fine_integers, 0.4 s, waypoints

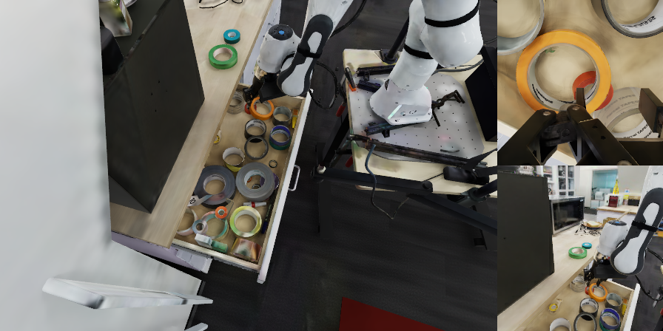R 510 -8 -59, 21 -5 -98, 86 49 16, 48. Camera 479 715 798, 4 -45 -89, -100 -8 0
50978,-794,-5923,14831,25356,961,4790

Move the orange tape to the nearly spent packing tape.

51383,-806,-7693,14914,25267,983,4854
